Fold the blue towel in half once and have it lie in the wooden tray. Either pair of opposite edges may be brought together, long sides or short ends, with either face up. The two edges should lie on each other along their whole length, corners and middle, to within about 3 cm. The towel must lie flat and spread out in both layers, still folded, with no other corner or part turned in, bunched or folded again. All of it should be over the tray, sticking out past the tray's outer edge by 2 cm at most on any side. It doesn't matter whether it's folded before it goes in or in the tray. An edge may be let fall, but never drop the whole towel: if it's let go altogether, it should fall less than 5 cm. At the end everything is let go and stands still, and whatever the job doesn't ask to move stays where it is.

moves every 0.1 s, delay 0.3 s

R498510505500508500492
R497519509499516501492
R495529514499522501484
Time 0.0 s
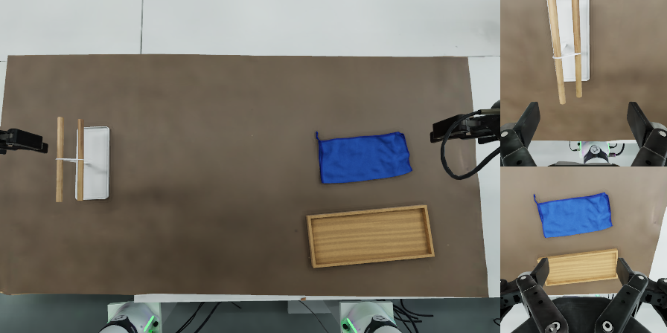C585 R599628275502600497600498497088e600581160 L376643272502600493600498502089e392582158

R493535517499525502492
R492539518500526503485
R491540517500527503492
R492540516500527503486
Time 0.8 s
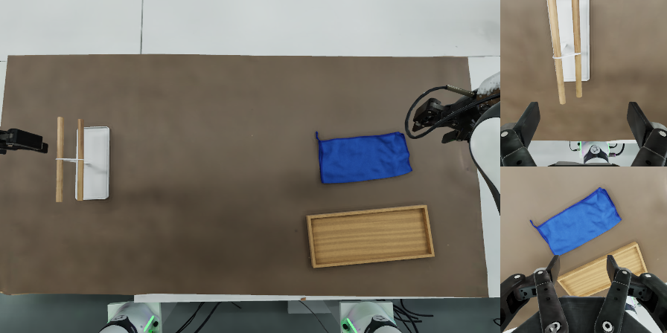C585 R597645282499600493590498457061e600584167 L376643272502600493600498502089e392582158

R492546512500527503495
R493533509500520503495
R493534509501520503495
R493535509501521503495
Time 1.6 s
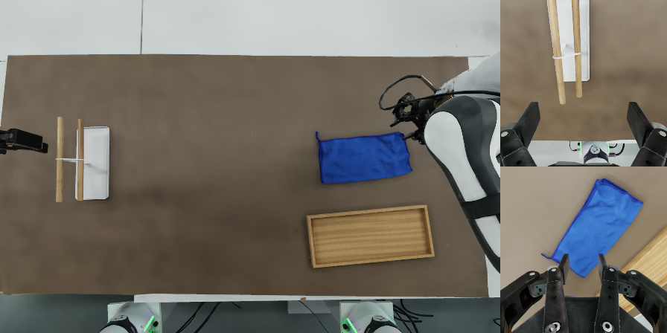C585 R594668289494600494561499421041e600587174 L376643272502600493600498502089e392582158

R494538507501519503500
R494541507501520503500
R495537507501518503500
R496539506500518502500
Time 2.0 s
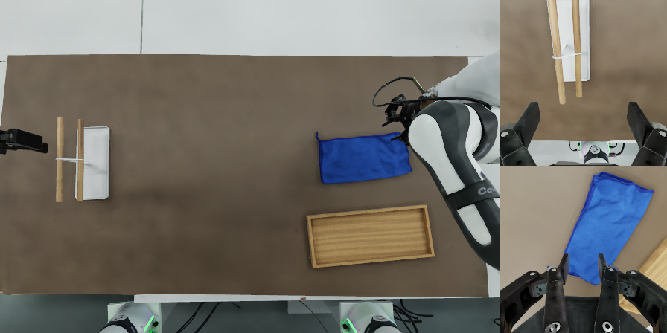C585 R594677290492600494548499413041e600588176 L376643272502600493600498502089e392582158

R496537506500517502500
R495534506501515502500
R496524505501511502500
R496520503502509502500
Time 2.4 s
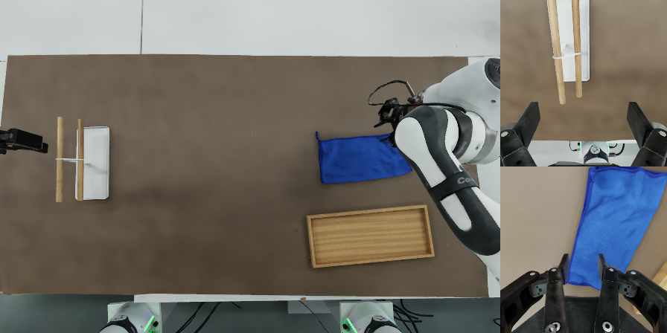C585 R593689292490599495533499406041e599590179 L376643272502600493600498502089e392582158

R496515503502509502500
R497514502502508502500
R497513502501507501500
R497512502501506501500
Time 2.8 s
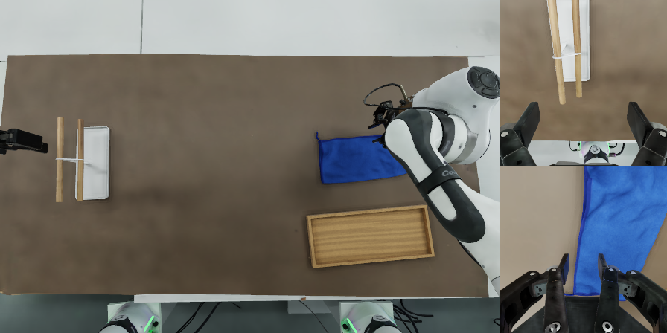C585 R593698293489599496522498402041e599593183 L376643272502600493600498502089e392582158

R497512503501506501500
R497512503502506501500
R497511503502506501500
R497510502502505501500
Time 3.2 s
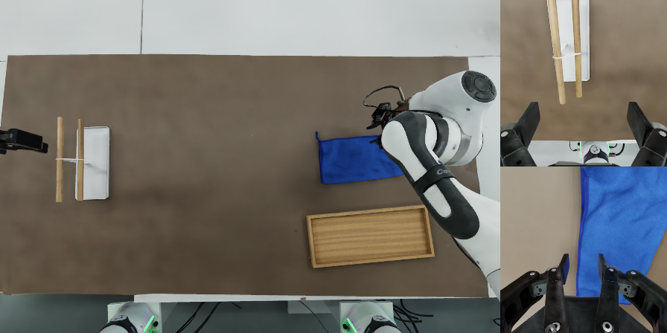C585 R593702293489599496516498401041e599594184 L376643272502600493600498502089e392582158

R497506502501504502500
R497503502501503502500
R498501502502503501500
R498500502502502501500
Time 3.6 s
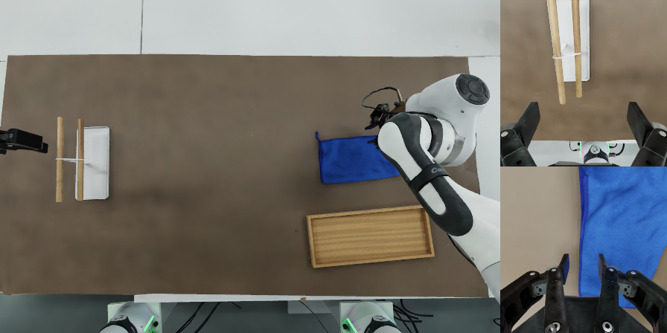C585 R592705294488599497513498401041e598594185 L376643272502600493600498502089e392582158

R497500502502502501500
R497501501
R497501501
R498501501
R498501501
R498501501
R498500501
R498500501
R498500501
R498500500
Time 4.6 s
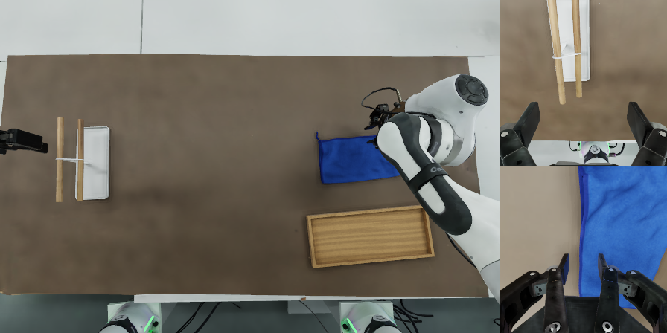C585 R592706294488599497512498401041e598595185 L376643272502600493600498502089e392582158

R498500500
R497510501502502494500
R496518501502502488500
R496519501502501487500
R496521500502500490500
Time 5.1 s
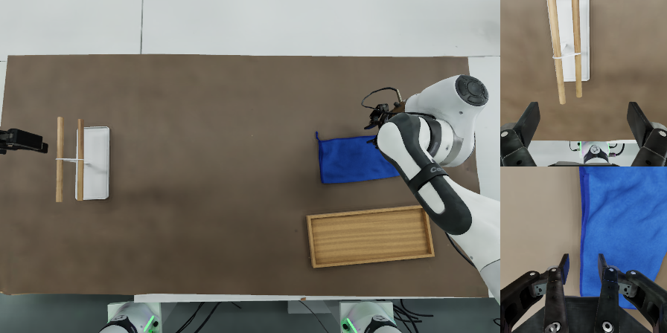C585 R592706294488599498512499401041e598595185 L376643272502600493600498502089e392582158

R500519501502500494500
R506514501501500496500
R509512501501501497500
R507510502501500497500
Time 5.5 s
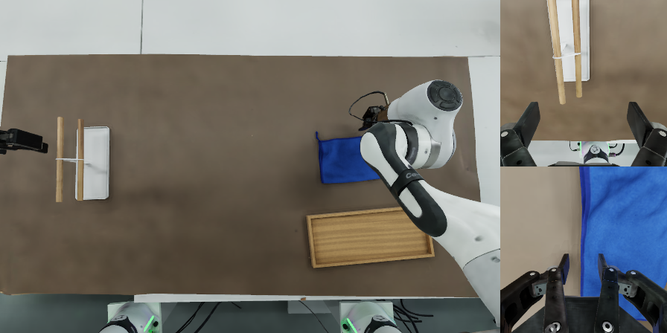C585 R589711294497600499511499401041e595596186 L376643272502600493600498502089e392582158

R505510502501500497500
R504510502
R504511501
R504514501
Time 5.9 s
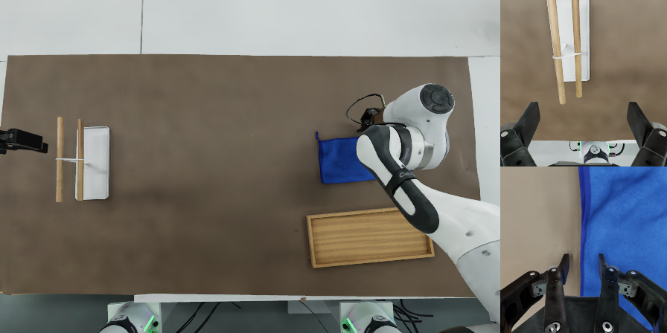C585 R590715294498600499510499401041e594597188 L376643272502600493600498502089e392582158

R504515501
R504515501501500498460
R504515501501500498460
R504514501501500498460
R504516502501500498475
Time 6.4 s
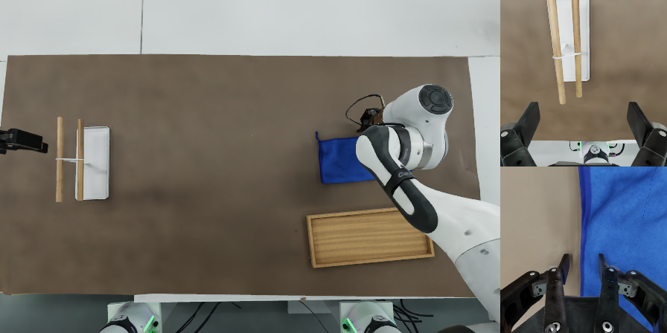C585 R590716294498600499510499401041e594597188 L376643272502600493600498502089e392582158

R504518498500500498490
R504517498500500498491
R504517498500500498491
R504517498
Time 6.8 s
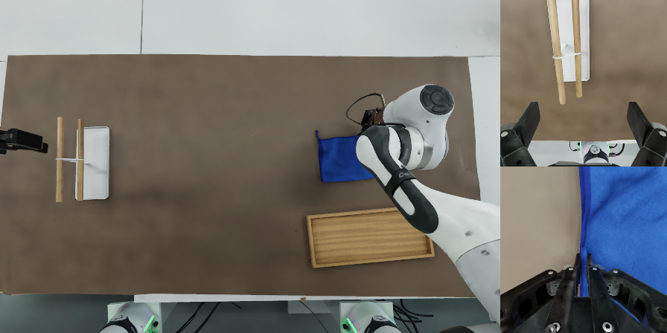C585 R590715295498600500510500401009e594597188 L376643272502600493600498502089e392582158

R504516498
R504516498
R504516498
R504516498
R504516498
R504516498
R504516498
R504516498
R504516498
R504516498
R504516498
R504516498
R504516498
R504516498
R504516498
R504516498
R504497495
R504478492
R505460485
R506442478
R507431465
R508428453
R509435440
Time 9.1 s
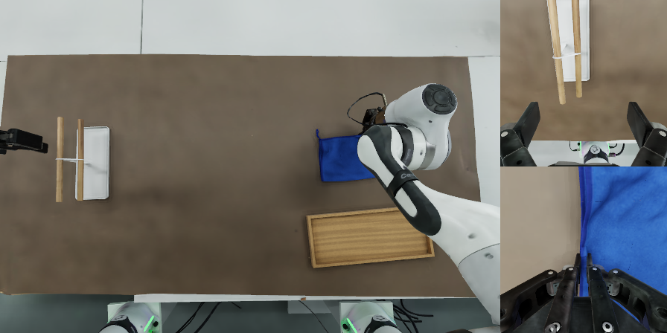C585 R590711295498600501511501401009e595595185 L376643272502600493600498502089e392582158

R510443431
R509461429
R508475430
R507486434
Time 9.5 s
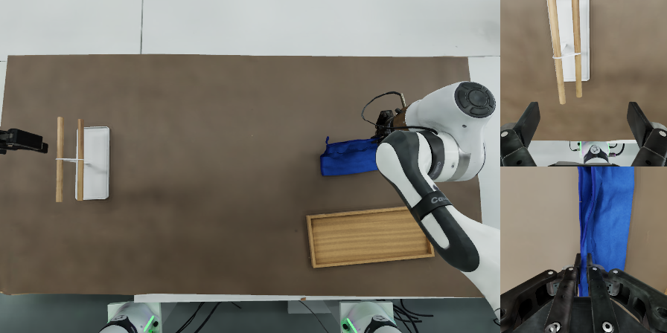C585 R591694288498600501511501401009e596588175 L376643272502600493600498502089e392582158

R503493436
R500496439500501497491
R498496440
R496496441
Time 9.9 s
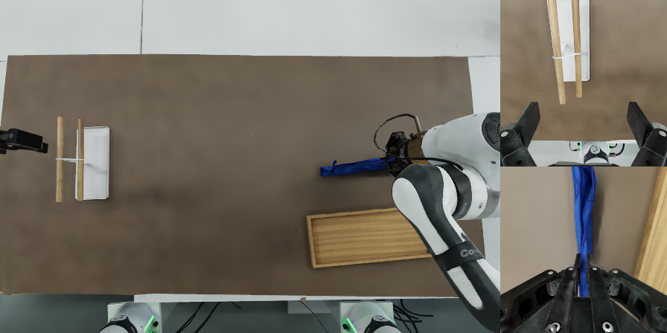C585 R593684269498600500511500401009e600580156 L376643272502600493600498502089e392582158

R496495442502501498491
R496494443502501498491
R499495443503501498491
R501495442503501498491
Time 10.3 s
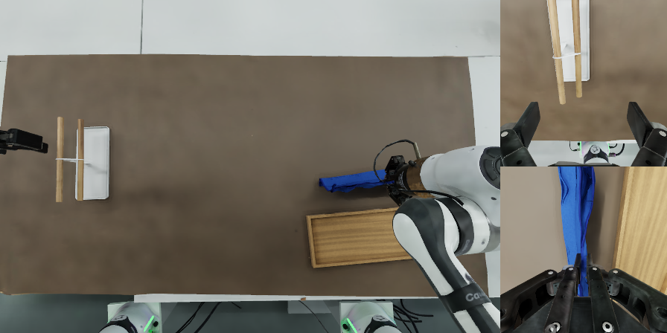C585 R591685253499600497510498400009e602578143 L376643272502600493600498502089e392582158

R503495442503501498491
R506499443503501498491
R508502443503501497491
R510504445502500497491
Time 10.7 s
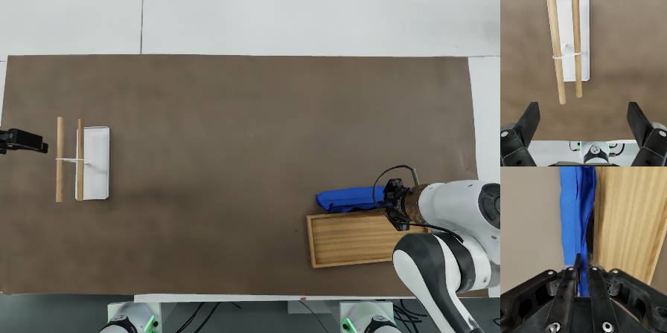C585 R590685241498600497509497400009e604578131 L376643272502600493600498502089e392582158

R511508445502500497491
R512510445502501497491
R512509452502501497491
R513509456502501496491
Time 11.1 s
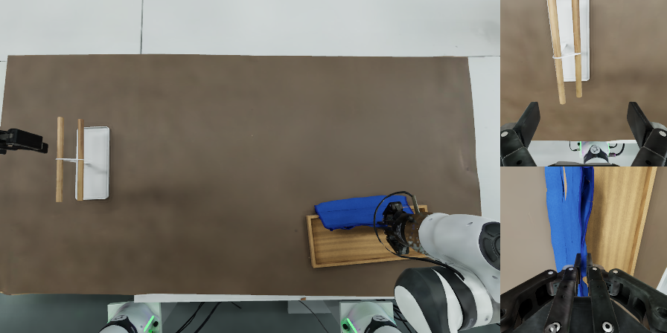C585 R589687225497600498509498400009e608580114 L376643272502600493600498502089e392582158

R513508461501501496491
R513507466500501496491
R512504476500501496491
R512503480500501496491
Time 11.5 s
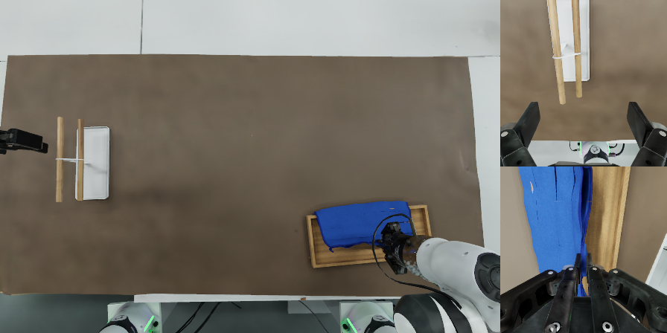C585 R590691212497600497509497400009e610585103 L376643272502600493600498502089e392582158

R512503483499501496491
R512503484499501496491
R512502486499501496491
R511502487499501496491
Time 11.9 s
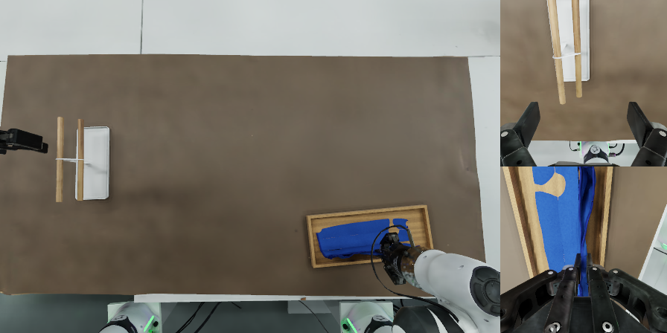C585 R590694205497600495509495401009e611587097 L376643272502600493600498502089e392582158

R511501487499501496491
R511501487499501496491
R511501488499501496491
R511499490500501496491
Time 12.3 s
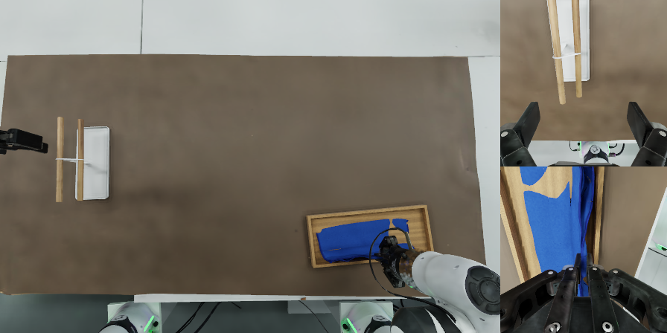C585 R591696202498600492509492401009e611588097 L376643272502600493600498502089e392582158

R510498492501501496491
R510496494501501497491
R510496495502501497491
R510495495502501497491
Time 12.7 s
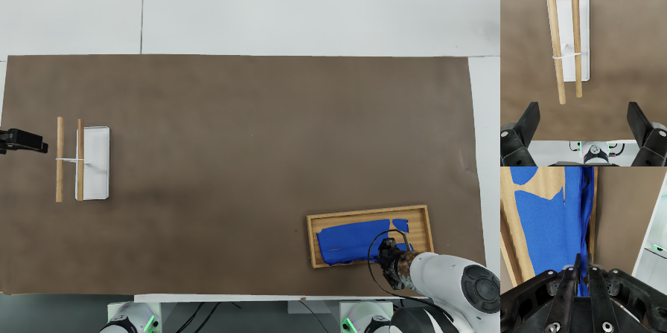C585 R591697200498599490510490401009e611588097 L376643272502600493600498502089e392582158

R510495495502501497491
R510495495502501497491
R510496495502501497491
R510496495502501497491
R509496496502501497491
R508496497501501497491
R507497497501501497491
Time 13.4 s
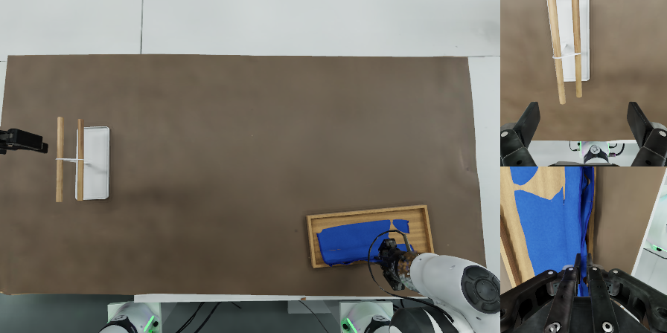C585 R591697200498599490509490401009e610588096 L376643272502600493600498502089e392582158

R507497497501501497491
R507497498501500497491
R507497498
R507497498
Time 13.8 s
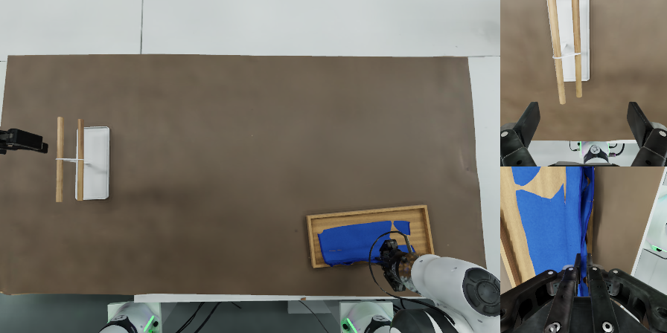C585 R592697199499600490509490401009e610588095 L376643272502600493600498502089e392582158

R507497498
R507497498
R506497498
R504498498
R502499499
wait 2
